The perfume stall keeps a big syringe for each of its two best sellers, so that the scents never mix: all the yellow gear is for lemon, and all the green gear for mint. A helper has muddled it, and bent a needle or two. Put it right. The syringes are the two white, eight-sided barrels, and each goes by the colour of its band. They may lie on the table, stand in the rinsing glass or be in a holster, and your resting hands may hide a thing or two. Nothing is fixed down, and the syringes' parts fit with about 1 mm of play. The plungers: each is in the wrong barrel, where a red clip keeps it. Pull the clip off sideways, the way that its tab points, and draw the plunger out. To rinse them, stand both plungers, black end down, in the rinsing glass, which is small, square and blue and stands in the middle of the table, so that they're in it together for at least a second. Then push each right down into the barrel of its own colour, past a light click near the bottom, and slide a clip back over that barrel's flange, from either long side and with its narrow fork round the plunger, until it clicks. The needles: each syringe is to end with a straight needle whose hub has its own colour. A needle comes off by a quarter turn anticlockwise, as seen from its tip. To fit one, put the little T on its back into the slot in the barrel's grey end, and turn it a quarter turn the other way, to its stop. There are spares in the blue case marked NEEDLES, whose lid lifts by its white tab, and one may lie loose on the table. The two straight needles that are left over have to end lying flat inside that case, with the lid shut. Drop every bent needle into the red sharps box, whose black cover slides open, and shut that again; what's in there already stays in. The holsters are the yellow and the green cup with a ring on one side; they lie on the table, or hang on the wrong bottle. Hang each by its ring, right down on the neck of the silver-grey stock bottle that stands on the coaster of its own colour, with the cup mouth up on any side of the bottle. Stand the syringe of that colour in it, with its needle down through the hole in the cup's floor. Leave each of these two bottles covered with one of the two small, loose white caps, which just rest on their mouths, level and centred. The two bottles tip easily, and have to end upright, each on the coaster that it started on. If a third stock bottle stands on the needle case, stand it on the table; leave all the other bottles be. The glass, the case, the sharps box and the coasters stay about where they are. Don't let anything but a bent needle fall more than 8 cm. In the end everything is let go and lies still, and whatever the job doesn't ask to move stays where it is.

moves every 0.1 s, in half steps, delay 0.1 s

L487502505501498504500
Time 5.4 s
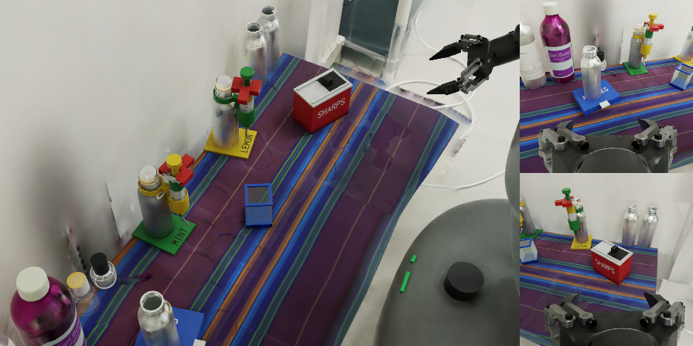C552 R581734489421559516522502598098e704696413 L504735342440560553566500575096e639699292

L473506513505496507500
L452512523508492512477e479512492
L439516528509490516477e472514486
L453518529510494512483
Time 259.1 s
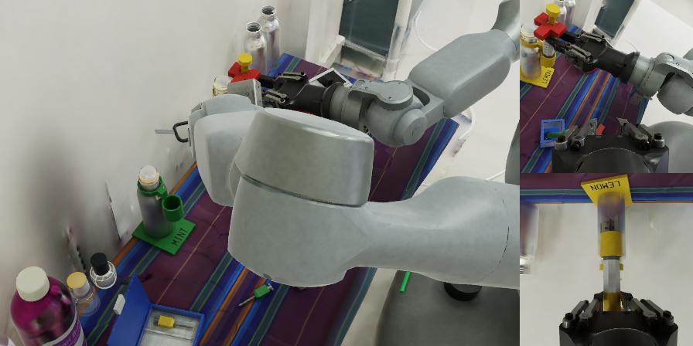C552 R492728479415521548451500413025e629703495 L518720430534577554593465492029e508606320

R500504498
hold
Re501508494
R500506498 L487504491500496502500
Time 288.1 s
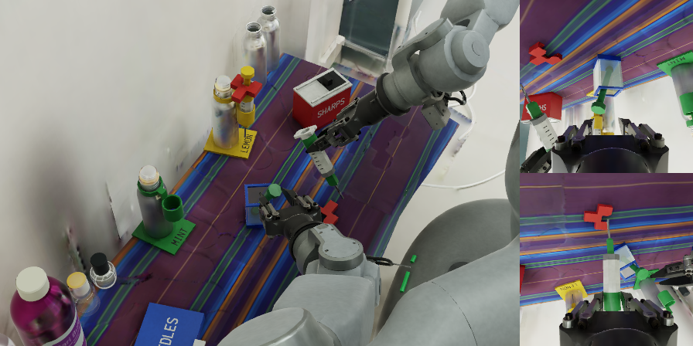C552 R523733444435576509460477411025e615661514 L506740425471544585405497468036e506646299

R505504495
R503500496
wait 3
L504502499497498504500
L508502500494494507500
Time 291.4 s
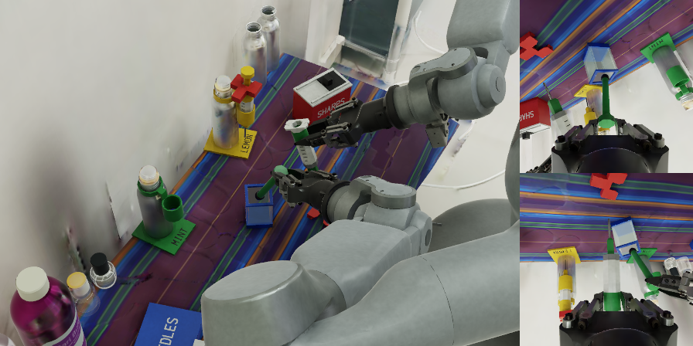C552 R517729445419556517472488405025e610661512 L509731430453549574412476460023e502646310

R482488511518494520490 L510434500496514497490
R486494509517494518490 L504428501496512497490
R490498510516496513490 L505428503495514497490
R485492511517496516490e511530496 L503424505493518494490
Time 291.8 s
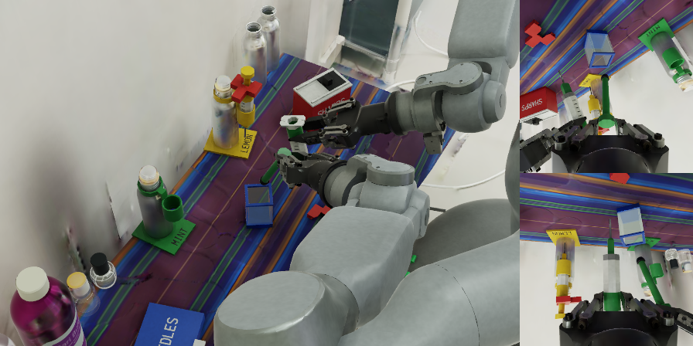C552 R514726446412544519477496403025e609663512 L510719429461553575408477469023e505637301

R484492509517494518490e517536497 L499416506493518496490e537462436
R491498513510500510490 L497444504498510500490e524486460
R491498514509500508490 L499446504498512498490
R488492508510496512490 L505440503493518494490
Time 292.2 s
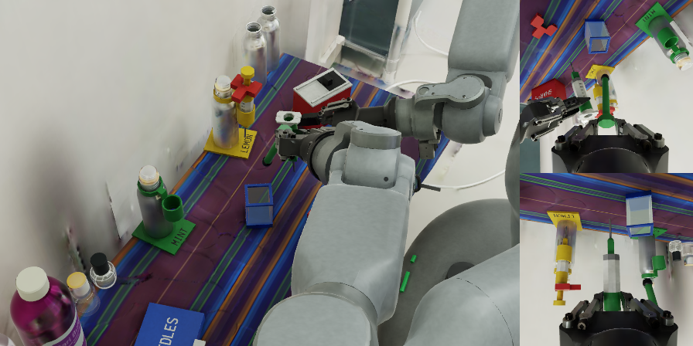C552 R511724447408533520480503402025e610667511 L511707430472558576404479480023e511630291

R490494508512496513490e519524498 L491416506493518496490
R496502509509500506490e523528498 L491446504496510499490
R498502512 L489446514496512497490
R496496507 L500444520492520490490
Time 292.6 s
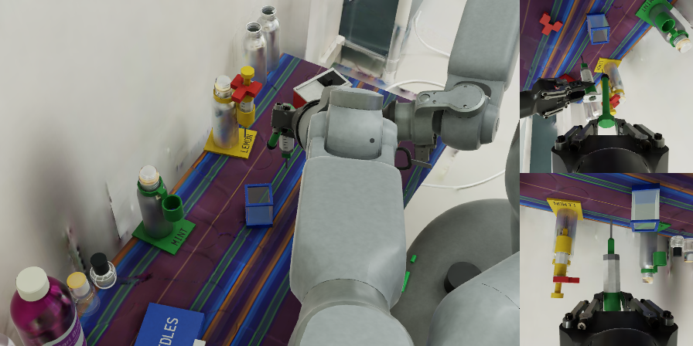C552 R510724447405526519482508402025e612671511 L512696431483563576402482493023e515624287

R499498506 L486432528495516495490
R499498506e520514500 L485460536494514491490
R499498506e524518501 L492482541493514486490
R498498510 L486488540494510489490
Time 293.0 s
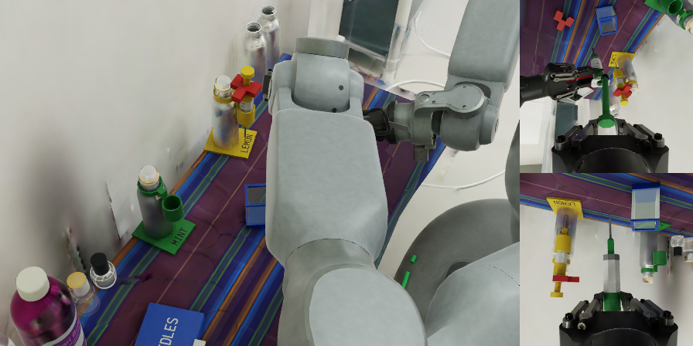C552 R510724447405526519482508402025e614672511 L512687436498568574401489507023e514618292

R498496508 L489490533496508491490
R499498506 L492496527498506491490
R501500504e518512500 L493502523498506491490e495472534
R499500504e523516498 L496504518499504494490e498470530
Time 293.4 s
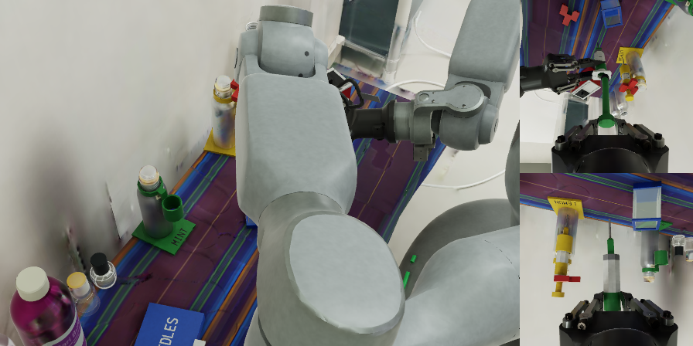C552 R510723448405526519482508402025e615674510 L511686442508570571401497513023e511615300

R498498508 L491502513498502498490
R498496508 L496504511499504496490
R501498506 L498502512499504496490
R501500506 L498502512499502496490
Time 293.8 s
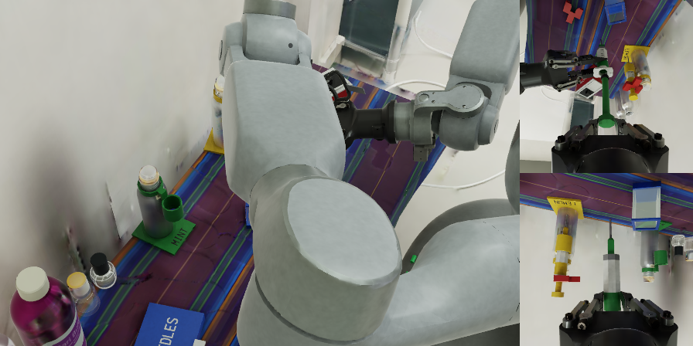C552 R510723448405526519482508402025e618676510 L511687445512570570401500516023e510611304

R499500506e518512500 L500502512499504496490e499480524
R499500506e518512500 L500502508e503482517
R500498508 L495500503
R498496508
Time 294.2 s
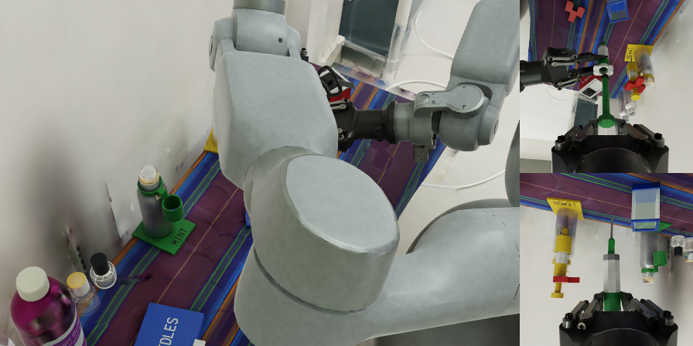C552 R510724448405526519482508402025e619677510 L510687446515570569402503518023e510609308

R501498506
R501498506
R499498506
R499498504
R499500504
R499500504
R499500504
R499500504
R499500504
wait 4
L500502500
hold
L502506498
L504510499
L504516499
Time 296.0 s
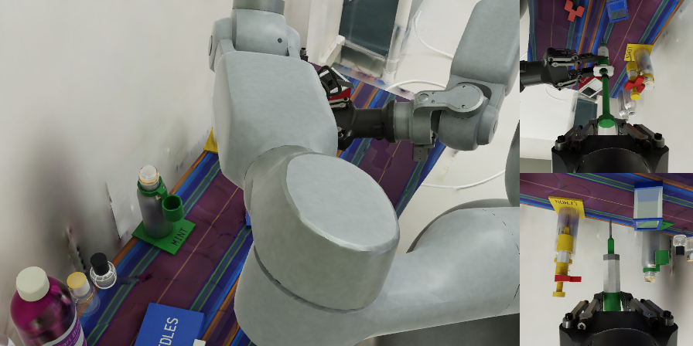C552 R510723448405526520482508402025e619677510 L510687447515570570402503518023e510609308

L504518499e501496506
L502512498e501492504
L502510498
L502510500
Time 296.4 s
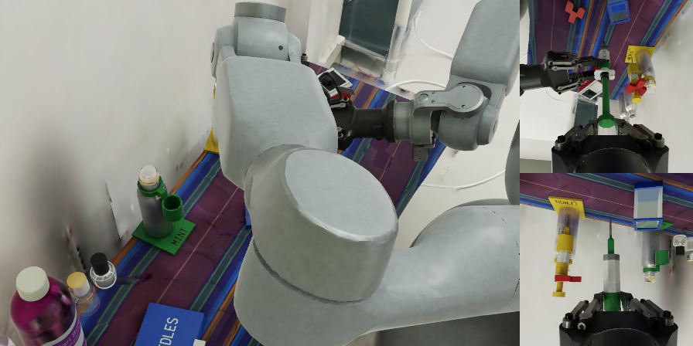C552 R510723448405526520482508402025e619677510 L511690447515570570402503518023e510609309

L504514501
L504516501
L502516500
L502510498
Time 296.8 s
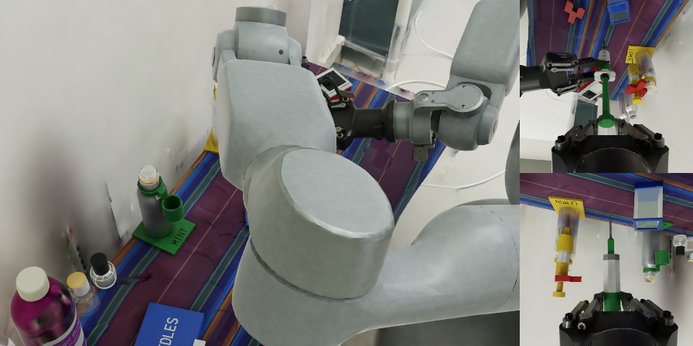C552 R510723448405526520481508402025e619677510 L511692447515570570402503518023e509609309

L500506498
hold
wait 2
L502508500
L502512500
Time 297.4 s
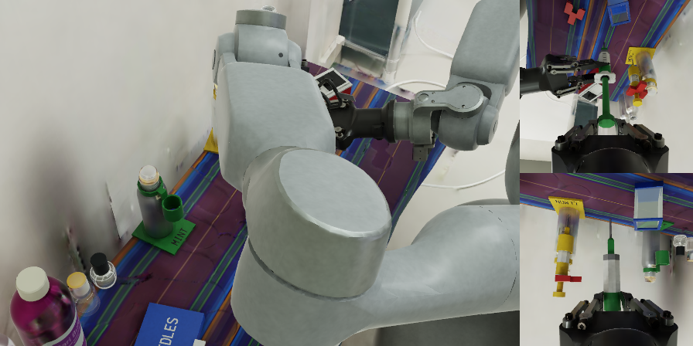C552 R510723448405526520481508402025e619677510 L511693447515570570402503518023e509610310

L504526503
L503538505
Re516510499 L504552503
Re519512498 L504558503
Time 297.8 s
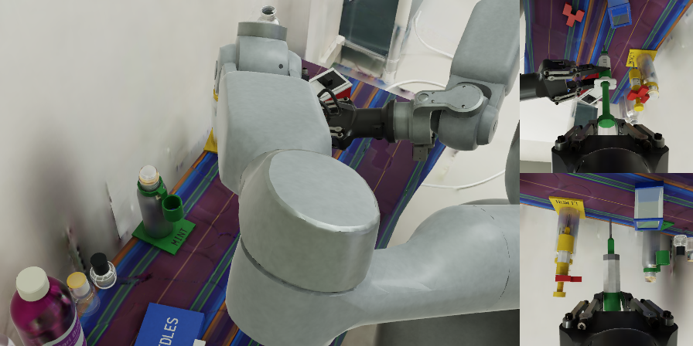C552 R510723448405526520481508402025e620677510 L511698448515570570402503518023e508612311

L504554503
L501548504
L502534502
L500526500e491522504
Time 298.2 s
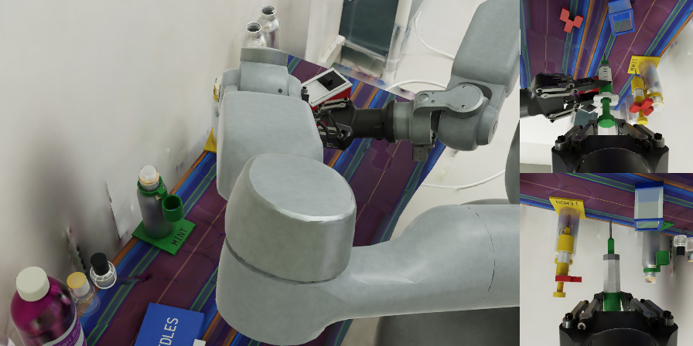C552 R510723448405526520481508402025e622679510 L512708448515570570402503518023e505616314

Re513506498 L500512500e494516499
Re513506498 L500506500
R498492500 L498502500498500502514
R498494500 L498502500498500502513
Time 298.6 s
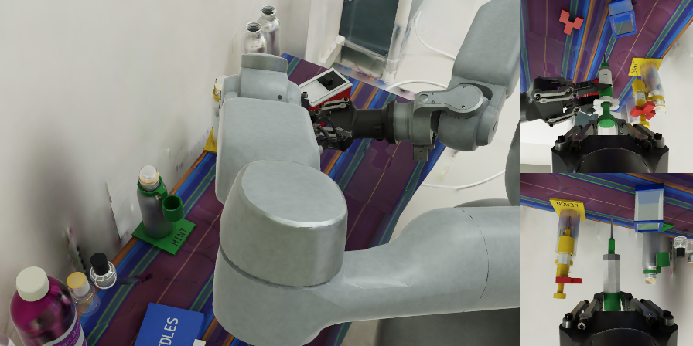C552 R510724449406526520481508402025e623680509 L512710449515570570402503519024e505618315

R498494498 L498502498500500500511
hold
hold
hold
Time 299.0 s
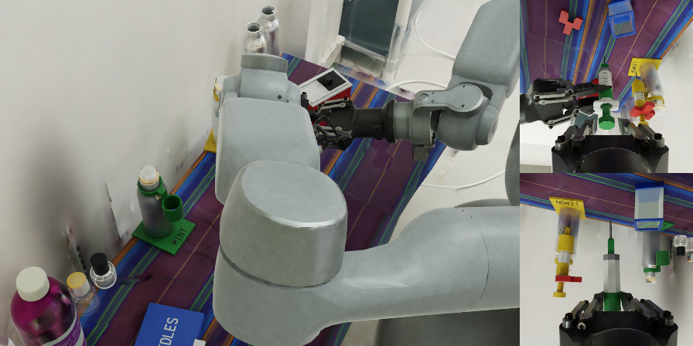C552 R510723449405526520481508402025e623680509 L512710449515570570402503519035e505618314

hold
L499496494
L498490489
L495480473498500502500
L494476460495502503500
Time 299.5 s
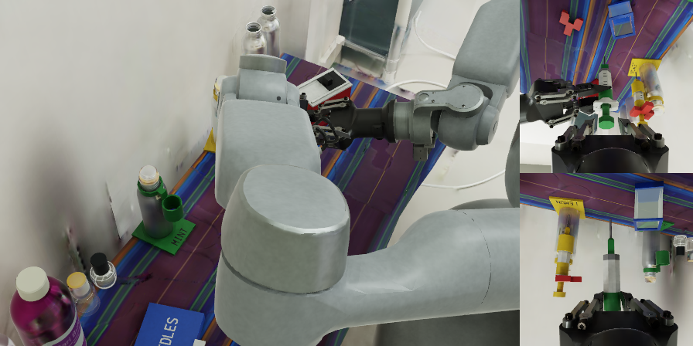C552 R510723448405526520481508402025e623680509 L512709447515570569402503518035e505617312

L495492444491506504500
Re515508499 L499514434487512505500
Re515510497 L501516455491508504500e507506475
R509508508502500498490 L506530469491508504500e500510492
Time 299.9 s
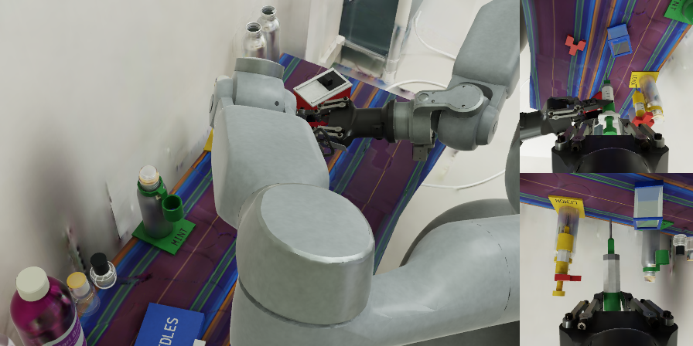C552 R510723448405525520482508402025e624681509 L511709436516575564403501523035e508615306

R516512513505500495490 L515550466487512505500
R520518514506500493490 L516558462482512507500
R529524520508500489490 L520562473482512507500
R539530528511500484490 L526566485484514507500
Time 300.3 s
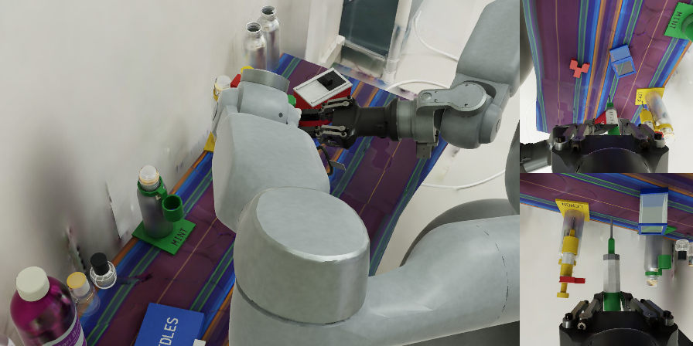C552 R512725450406527521482512402025e627680510 L513718430517581555405499531035e507616308

R545532531514500482490e545490507 L527570489484514507500
R549532532514502482490e548492506 L525568497484512507500
R552532535514502482490 L526568503482512507500
R552530537516502483490 L525566505482512507500
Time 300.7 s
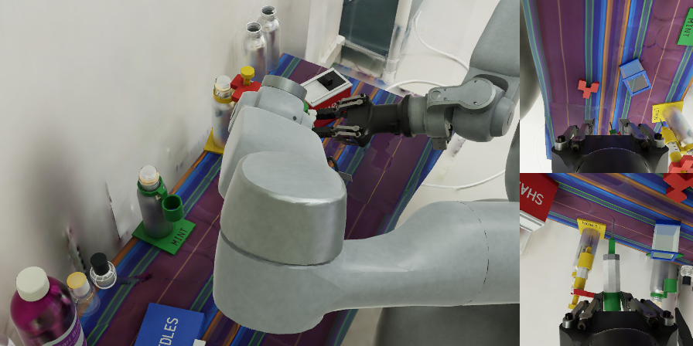C552 R520730456410536524484523404025e634678511 L518732428518588544408499540035e504616319

R551530533514502482490 L526564511484512507500
R545524528511502484490 L527564518484512507500
R542524525511500486490e536490501 L529564520484514507500
R525516515506500491490e529498498 L527560526486514507500
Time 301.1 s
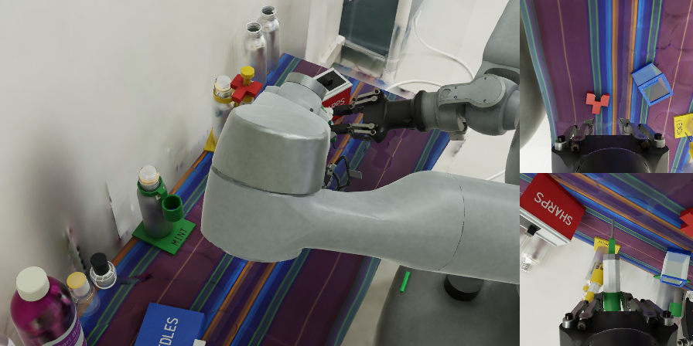C552 R529735461414543528486534407025e639675512 L525745430517593532412500548035e502619335

R511506508 L523554525488512508500
L520546524489508506500
R504504501 L514536521491506506500e510506569
R504506501 L513528519493506505500e513502558
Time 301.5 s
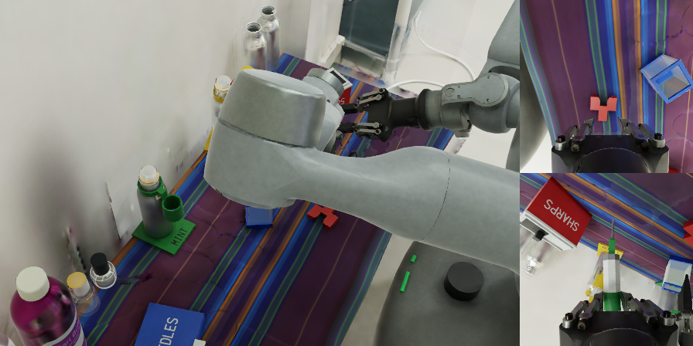C552 R531736463415544529487536408025e642674512 L530756434516596522417501555035e502623351

R504504501 L510522512495506503500
R504504503 L506520509495504503500
R504504503 L505516507
R504504501 L505512507496502501500
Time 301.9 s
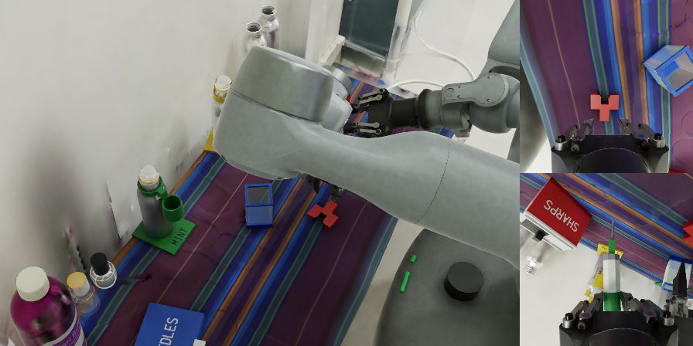C552 R531736463415544529487536408025e643674512 L532760437514597518419501558035e504625359

R502504500 L503510507
R502504500 L503510507498502502500
R502504500e509508496 L503510505
R502504500e511510496 L503510505498502502500
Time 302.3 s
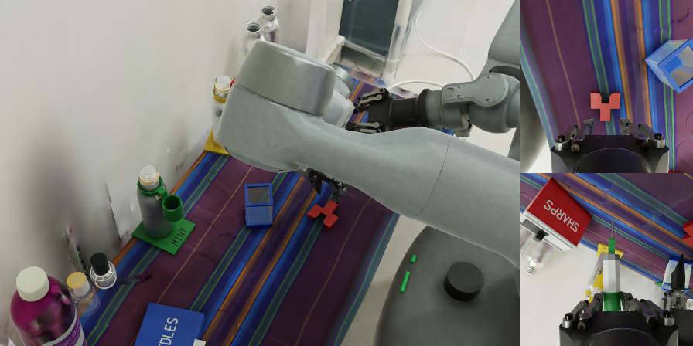C552 R531736463415545529487536408025e643674512 L533762438514598516419502559035e504626362

L501508504
R501502504 L500504502
R504504503
R504504503
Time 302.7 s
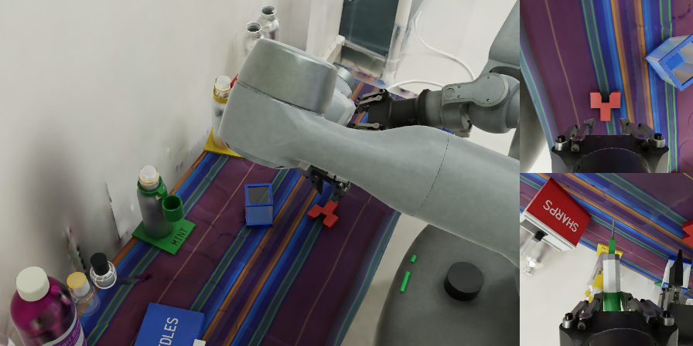C552 R531736463415545529487536407025e644675512 L534763438514598515420502560035e505627364

R504504503
R502504502
R502504502
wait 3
L502506502
L503512505
L507522506500502502500
L507528507
L509534508
